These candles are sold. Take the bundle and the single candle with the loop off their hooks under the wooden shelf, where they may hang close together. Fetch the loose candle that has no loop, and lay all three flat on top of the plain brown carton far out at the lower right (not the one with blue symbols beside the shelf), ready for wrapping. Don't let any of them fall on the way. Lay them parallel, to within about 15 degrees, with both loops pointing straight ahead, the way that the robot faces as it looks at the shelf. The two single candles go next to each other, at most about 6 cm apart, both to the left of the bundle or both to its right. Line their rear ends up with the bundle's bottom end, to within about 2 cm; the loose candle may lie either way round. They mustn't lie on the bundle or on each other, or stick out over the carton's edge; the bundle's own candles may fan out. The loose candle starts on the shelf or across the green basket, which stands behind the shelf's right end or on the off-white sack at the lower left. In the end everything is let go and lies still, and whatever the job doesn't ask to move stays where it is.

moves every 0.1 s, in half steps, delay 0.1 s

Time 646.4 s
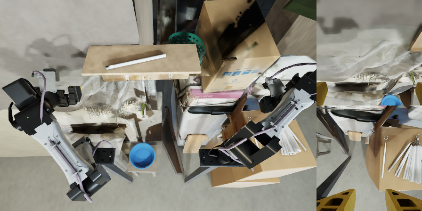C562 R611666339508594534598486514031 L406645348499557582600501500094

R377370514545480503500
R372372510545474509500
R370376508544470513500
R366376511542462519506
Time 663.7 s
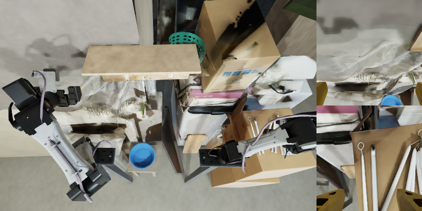C562 R651733335502572570600501496055 L406645348499557582600501500094

hold
hold
hold
hold
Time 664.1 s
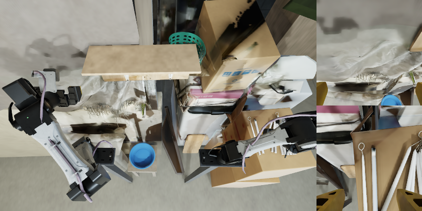C562 R650732335502572569600501497055 L406645348499557582600501500094

hold
hold
hold
hold
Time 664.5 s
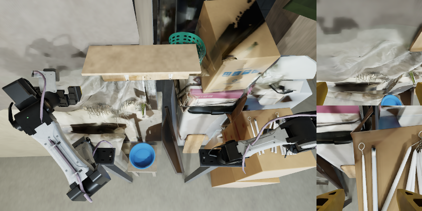C562 R650732335501572569600501497055 L406645348499557582600501500094

hold
hold
hold
hold
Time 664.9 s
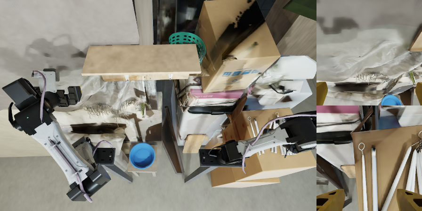C562 R650732335501572569600501497055 L406645348499557582600501500094

hold
hold
hold
hold
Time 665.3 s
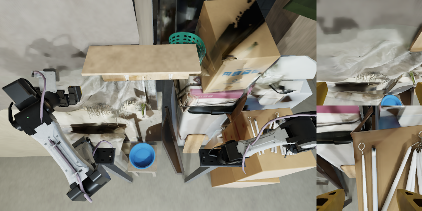C562 R650732335501572569600501497055 L406645348499557582600501500094

done
